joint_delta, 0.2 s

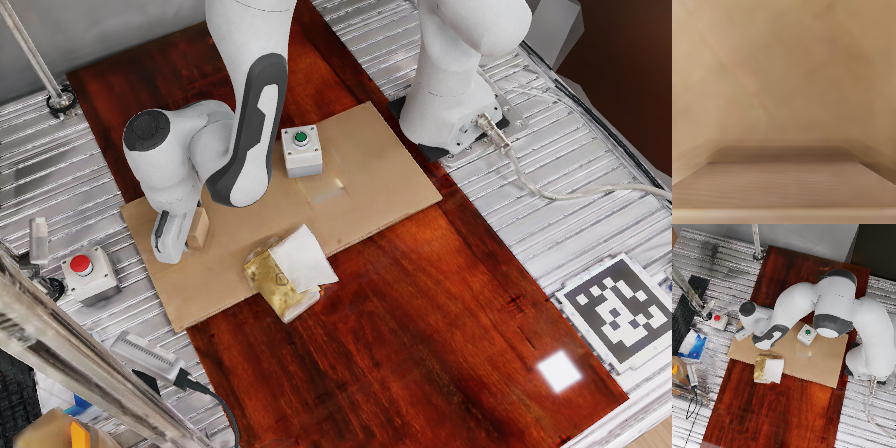R joints -1 32 1 -125 -3 156 86, 552 4 56, 0 -1 -100, -61 -79 1, 78. Camera 568 565 975, -24 -41 -88, -87 49 2

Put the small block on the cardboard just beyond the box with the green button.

R494507504506504502493500
